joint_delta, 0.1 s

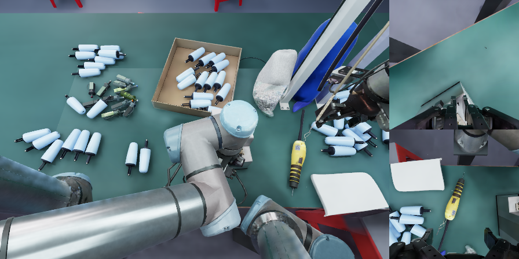R joints 56 -113 118 -93 -90 -34, 339 -390 261, 0 1 -100, 0 100 1, 87. L joints 18 -84 117 -123 -90 -44, 275 -86 108, 0 0 -100, 46 89 0, 13. Camera 86 0 757, 43 1 -90, 1 -100 -1

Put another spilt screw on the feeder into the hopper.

R500500500500500500499 L501500500501500491499
